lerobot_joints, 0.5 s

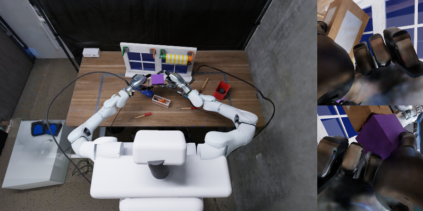R joints -2 -60 -88 -99 8 26 -33, 541 16 280, 8 95 -31, -90 -6 -44, 58, tips -29 -128 246, -28 -202 247, -5 -142 145, 20 -138 143, 37 -147 131. L joints 37 55 44 -100 22 -8 12, 586 70 177, 27 -67 -69, 92 -3 38, 50, tips -46 138 233, -48 201 231, -20 155 132, 0 156 130, 15 166 116. Camera -180 -10 1308, 46 2 -89, 2 -100 -2
{"right_j1.pos": -2.2, "right_j2.pos": -59.9, "right_j3.pos": -88.4, "right_j4.pos": -99.1, "right_j5.pos": 7.7, "right_j6.pos": 26.2, "right_j7.pos": -33.5, "right_grip.pos": 61, "right_thumb_x.pos": -28.6, "right_thumb_y.pos": -128.0, "right_thumb_z.pos": 246.5, "right_index_x.pos": -28.2, "right_index_y.pos": -201.7, "right_index_z.pos": 246.9, "right_middle_x.pos": -5.0, "right_middle_y.pos": -142.1, "right_middle_z.pos": 144.8, "right_ring_x.pos": 20.5, "right_ring_y.pos": -138.0, "right_ring_z.pos": 143.4, "right_little_x.pos": 36.7, "right_little_y.pos": -147.4, "right_little_z.pos": 131.1, "left_j1.pos": 36.9, "left_j2.pos": 55.4, "left_j3.pos": 43.7, "left_j4.pos": -100.3, "left_j5.pos": 21.6, "left_j6.pos": -8.1, "left_j7.pos": 12.1, "left_grip.pos": 53, "left_thumb_x.pos": -46.4, "left_thumb_y.pos": 137.6, "left_thumb_z.pos": 232.7, "left_index_x.pos": -48.4, "left_index_y.pos": 201.4, "left_index_z.pos": 231.2, "left_middle_x.pos": -19.7, "left_middle_y.pos": 154.6, "left_middle_z.pos": 132.4, "left_ring_x.pos": 0.2, "left_ring_y.pos": 155.6, "left_ring_z.pos": 130.2, "left_little_x.pos": 14.8, "left_little_y.pos": 166.0, "left_little_z.pos": 116.0}

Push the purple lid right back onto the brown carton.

{"right_j1.pos": -1.5, "right_j2.pos": -62.5, "right_j3.pos": -88.3, "right_j4.pos": -102.8, "right_j5.pos": 8.6, "right_j6.pos": 24.5, "right_j7.pos": -32.6, "right_grip.pos": 38, "right_thumb_x.pos": -28.6, "right_thumb_y.pos": -127.9, "right_thumb_z.pos": 246.5, "right_index_x.pos": -28.3, "right_index_y.pos": -202.0, "right_index_z.pos": 246.9, "right_middle_x.pos": -5.1, "right_middle_y.pos": -142.1, "right_middle_z.pos": 144.8, "right_ring_x.pos": 20.5, "right_ring_y.pos": -137.9, "right_ring_z.pos": 143.5, "right_little_x.pos": 36.7, "right_little_y.pos": -147.4, "right_little_z.pos": 131.1, "left_j1.pos": 36.9, "left_j2.pos": 55.3, "left_j3.pos": 43.7, "left_j4.pos": -100.2, "left_j5.pos": 21.6, "left_j6.pos": -7.9, "left_j7.pos": 12.2, "left_grip.pos": 31, "left_thumb_x.pos": -46.4, "left_thumb_y.pos": 137.4, "left_thumb_z.pos": 232.7, "left_index_x.pos": -48.5, "left_index_y.pos": 201.7, "left_index_z.pos": 231.2, "left_middle_x.pos": -19.7, "left_middle_y.pos": 154.6, "left_middle_z.pos": 132.4, "left_ring_x.pos": 0.2, "left_ring_y.pos": 155.6, "left_ring_z.pos": 130.2, "left_little_x.pos": 14.8, "left_little_y.pos": 166.0, "left_little_z.pos": 116.0}
